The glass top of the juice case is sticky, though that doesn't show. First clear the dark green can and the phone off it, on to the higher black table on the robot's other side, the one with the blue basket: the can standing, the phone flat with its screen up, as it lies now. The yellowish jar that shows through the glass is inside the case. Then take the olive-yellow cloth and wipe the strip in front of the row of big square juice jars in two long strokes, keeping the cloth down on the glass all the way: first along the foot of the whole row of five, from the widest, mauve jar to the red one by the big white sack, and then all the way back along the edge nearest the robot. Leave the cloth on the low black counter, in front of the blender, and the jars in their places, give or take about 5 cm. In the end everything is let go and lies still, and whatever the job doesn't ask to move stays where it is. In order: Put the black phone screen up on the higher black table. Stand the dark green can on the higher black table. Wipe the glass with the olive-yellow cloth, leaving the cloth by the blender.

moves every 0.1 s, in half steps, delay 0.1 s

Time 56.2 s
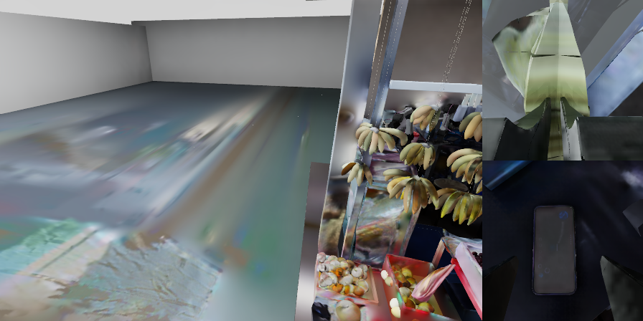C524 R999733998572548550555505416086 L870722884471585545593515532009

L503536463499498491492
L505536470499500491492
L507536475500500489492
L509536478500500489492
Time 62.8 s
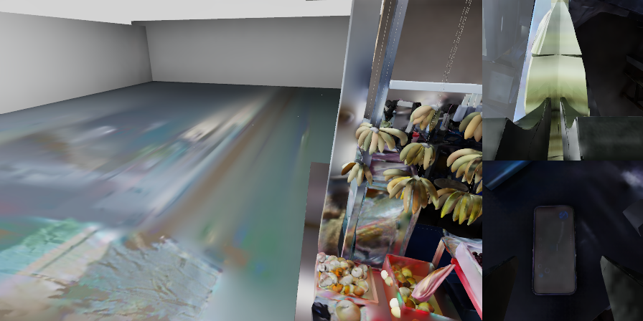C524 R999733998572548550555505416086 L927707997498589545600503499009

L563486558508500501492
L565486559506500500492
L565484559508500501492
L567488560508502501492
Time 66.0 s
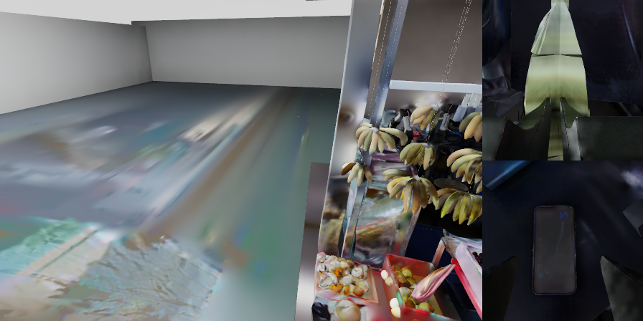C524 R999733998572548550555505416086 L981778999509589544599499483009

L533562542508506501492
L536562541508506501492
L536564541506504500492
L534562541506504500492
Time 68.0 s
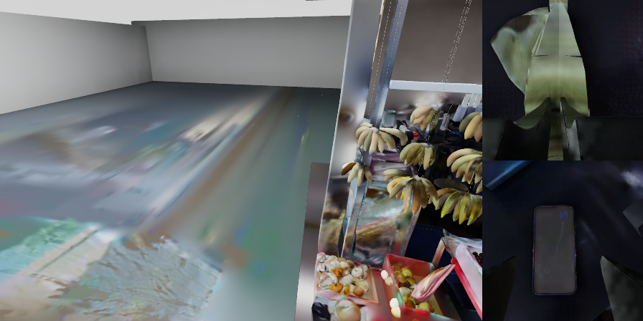C524 R999733998572548550555505416086 L991813999510588546598499481009

L513502501
L513504499
L513502499
L511502498
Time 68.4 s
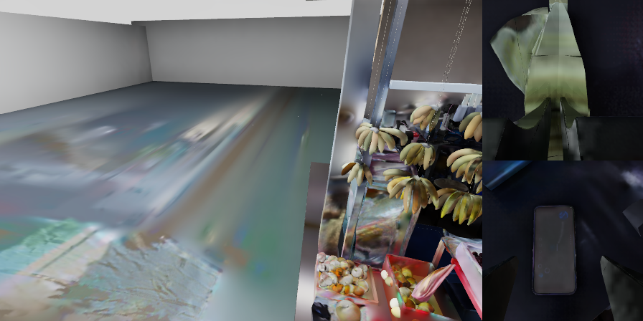C524 R999733998572548550555505416086 L991813999510588546598499480009

L507502498
hold
hold
hold
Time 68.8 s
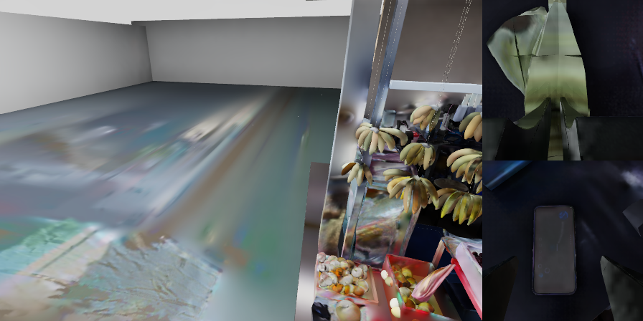C524 R999733998572548550555505416086 L992813999510588546598500480009

hold
L497502501500500500540
L499502502500500500540
L497500501500500500540
L499496502503500499534
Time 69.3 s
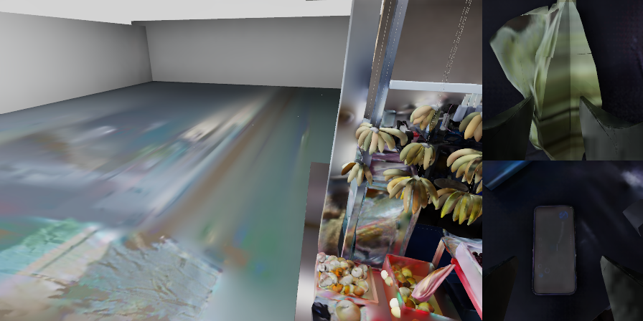C524 R999733998572548550555505416086 L992814999510588546598500480049

L500492504503500499527
L499492502503500499512
L497494501
L500494500
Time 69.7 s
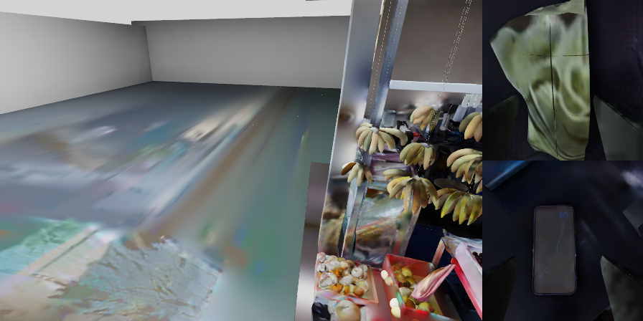C524 R999733998572548550555505416086 L992815999510588546598500480079

L500488504
L498478510
L494466517
L495444524
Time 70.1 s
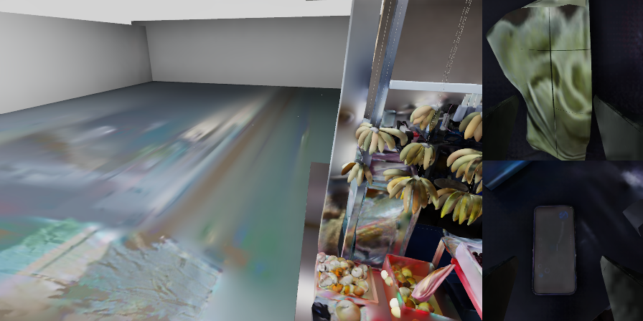C524 R999733998572548550555505416086 L992816999510589545598500480079

L496424528
L498398533507500498500
L498380538510500497500
L498368529510500497500
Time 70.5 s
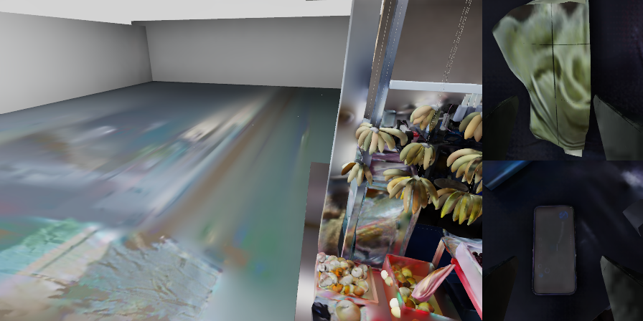C524 R999733998572548550555505416086 L992810999509590543598500480079

L495368513507500498500
L491374496504500500505
L489378489503500499505
L489380485503500499506
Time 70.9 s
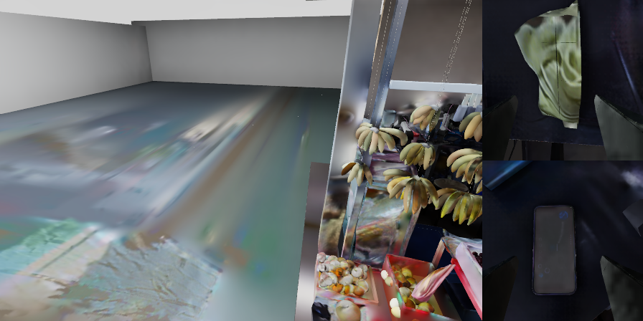C524 R999733998572548550555505416086 L991793999509589545598500480082

L489378485
L492410493
L493442502
L493472502
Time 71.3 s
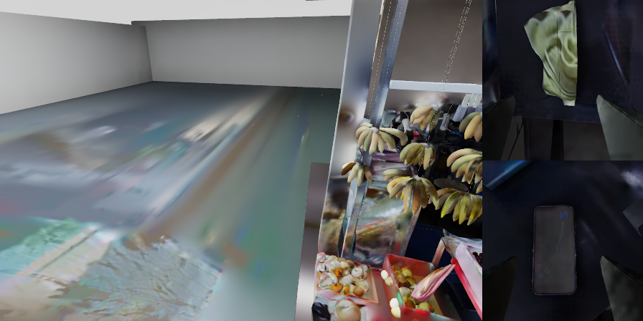C524 R999733998572548550555505416086 L991778999510588546598500480086

L493488497
L494486500
L493484502
L495484502
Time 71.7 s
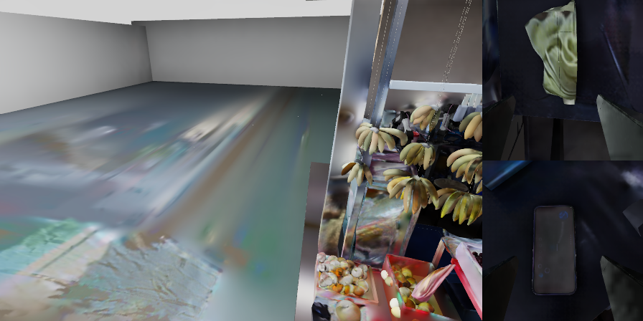C524 R999733998572548550555505416086 L991777999509588546598500480086

L496484505
L500484504
L503488503
L504496501
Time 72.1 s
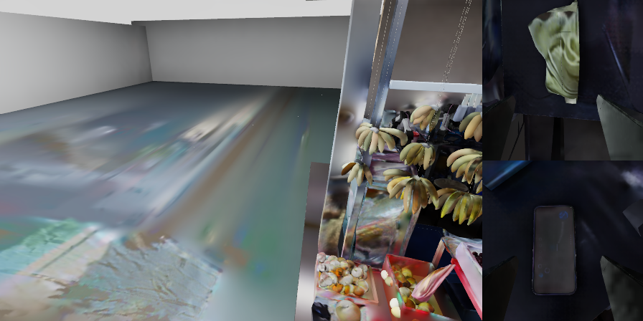C524 R999733998572548550555505416086 L990776999509588546598500480086

hold
hold
hold
hold
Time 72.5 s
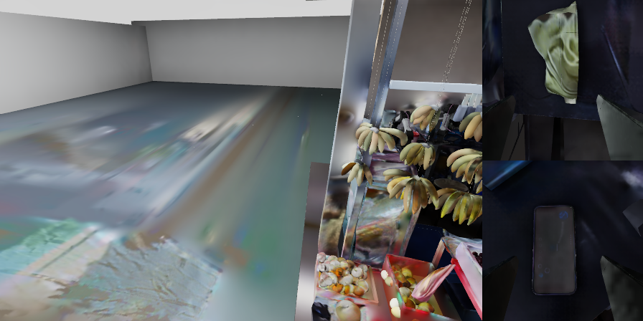C524 R999733998572548550555505416086 L990775999510588546598500480086

hold
hold
hold
hold
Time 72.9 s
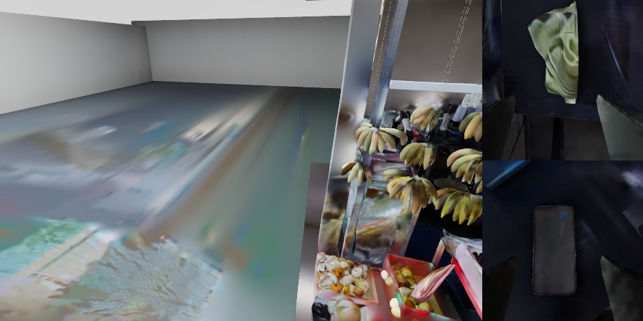C524 R999733998572548550555505416086 L990775999510588546598500480086

hold
hold
hold
hold
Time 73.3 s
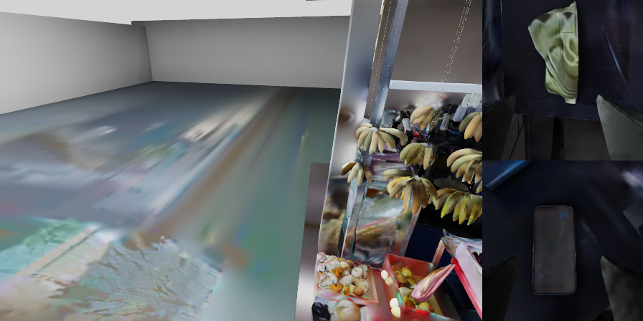C524 R999733998572548550555505416086 L990775999510588546598500480086

done
